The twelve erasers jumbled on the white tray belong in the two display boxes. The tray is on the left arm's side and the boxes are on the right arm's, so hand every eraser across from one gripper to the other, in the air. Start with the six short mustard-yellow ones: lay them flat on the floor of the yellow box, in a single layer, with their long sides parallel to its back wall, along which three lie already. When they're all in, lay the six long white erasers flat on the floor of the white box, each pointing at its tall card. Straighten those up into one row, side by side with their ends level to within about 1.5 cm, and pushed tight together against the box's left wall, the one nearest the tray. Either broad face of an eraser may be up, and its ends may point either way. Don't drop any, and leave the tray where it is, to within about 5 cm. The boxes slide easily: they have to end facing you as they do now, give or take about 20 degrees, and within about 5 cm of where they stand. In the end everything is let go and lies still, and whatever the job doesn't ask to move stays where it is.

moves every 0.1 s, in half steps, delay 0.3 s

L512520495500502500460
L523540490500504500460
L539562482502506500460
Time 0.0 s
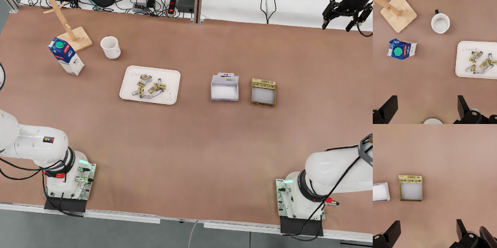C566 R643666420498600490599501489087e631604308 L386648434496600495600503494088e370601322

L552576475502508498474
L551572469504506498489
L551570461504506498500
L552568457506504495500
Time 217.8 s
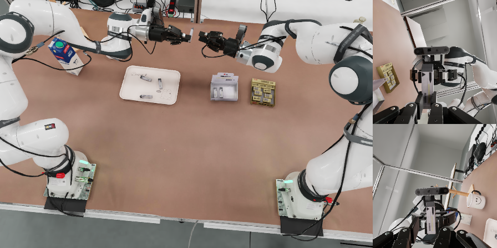C566 R514694441408496539506597524035e617619336 L504697437598501478495403475015e359641380

R503506494
R502504496
hold
hold
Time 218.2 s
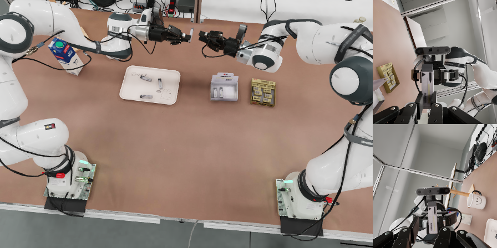C566 R514694441408496539506597524035e617619336 L504697437598501478495403475015e359641380

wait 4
R485502507500498502500
R473502513
R469502515502496502500
R464502521
R462504526
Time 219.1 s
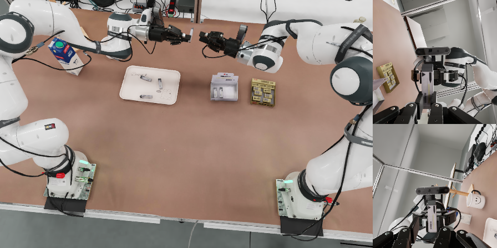C566 R514694440408496539506597524035e617618336 L504697437598501478495403475015e359641380

R463508530
R463514532
R465516533
R465516533
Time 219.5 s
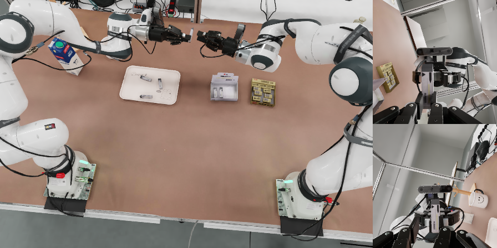C566 R511692440408495538506596526035e616619336 L504696437597501478495403475015e359641380

R465516533
R471514531
R476514528
R480514526
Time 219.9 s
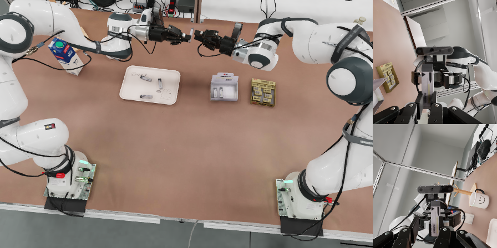C566 R508692441407496538506596526035e615620337 L504696437597501478495403475015e359641380

R484514526
R484514524
R484512522
R488508517
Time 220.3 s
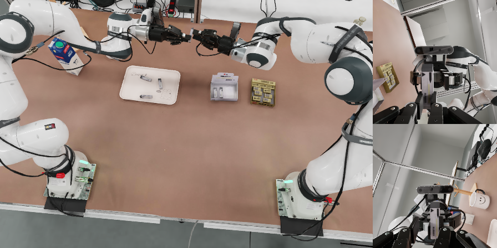C566 R507693442407496538506596526035e614621338 L504696437597501478495403475015e359641380

R493502511
R496498504
R500494498
R502494496
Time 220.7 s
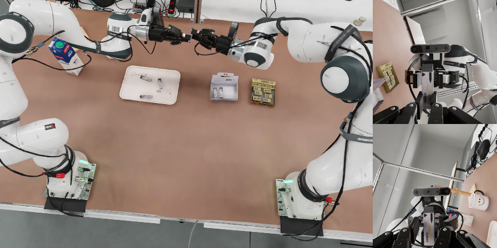C566 R505695445408495538505597525035e613623340 L504696437598500478495403475015e359641380

R503496494
R505496493
R505496493
R505496493
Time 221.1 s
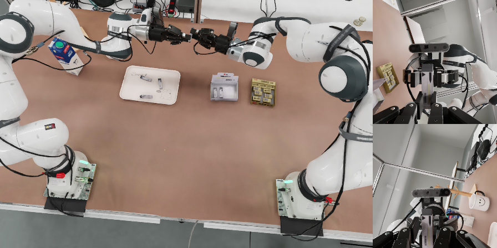C566 R504694445408495538505597525035e613624341 L504696437598500478495403475015e359641380

R505496493
R505496493
R505498493
R505498493
R505500493
R505502493
R504502496
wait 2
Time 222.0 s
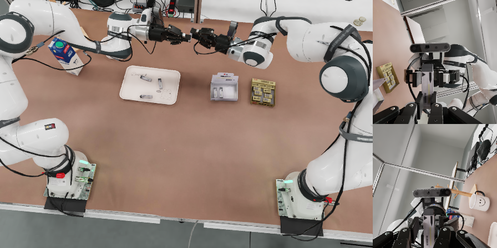C566 R505694445408495538505597525035e613623341 L504696437598500478495403475015e359641380

hold
hold
R498498500500500500465
R498498500500500500465
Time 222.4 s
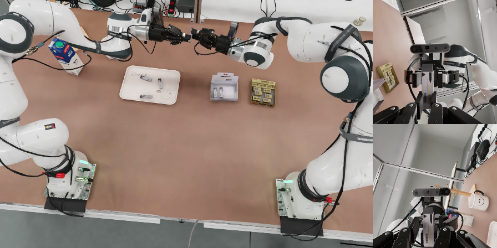C566 R505694445408496538506597525035e614623340 L504696437598500478495403475015e359641380

R498498500500500500467
R500500500500500500484
R500500500500500500485
R500500500500500500486
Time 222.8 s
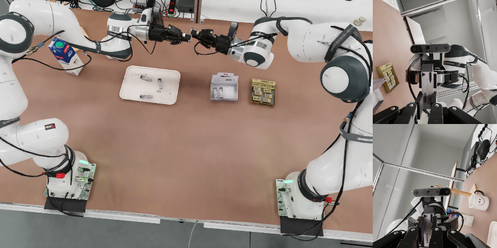C566 R505694445408495538506597525015e614623340 L504696437598500478495403475015e359641380

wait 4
L500502500500502500514
L500502500500502500513
L500502500500500500513
L500502500500500500505
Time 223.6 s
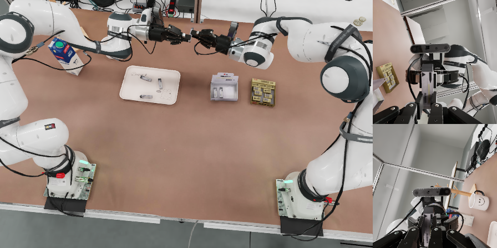C566 R505694445408495538506597525014e614623340 L504696437598500478495403475015e359641380

hold
hold
hold
hold
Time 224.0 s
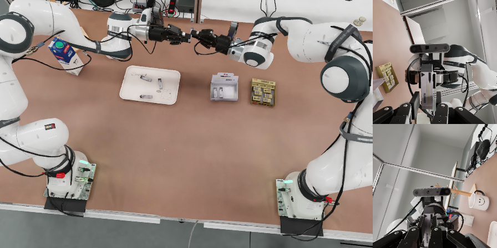C566 R505694445408496538506597525014e614622340 L504696437597500478495403475028e358641380

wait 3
R518502494 L482502504
R533502487498500496490 L467502507500500502500
R552508477493500485490 L451504511499500514506
R564508470490498475490 L439506510498500526506
R573516463485498463490 L430514502498498540506
R576522457484500455490 L425522493497496553500
R576532453483500451490 L424536481498494560500
R572540451483500449490 L425550475500492564500
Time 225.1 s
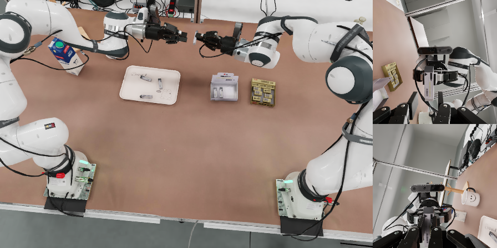C566 R513698442407507537516597520014e616619335 L498698441598505479501402478034e357638378

R566550452481500450490 L429562472500490566500
R560556454481500451490 L433570472500490566500
R554562455483500451490 L439574473500488564500
R550564455483500451490 L445574475500486562500
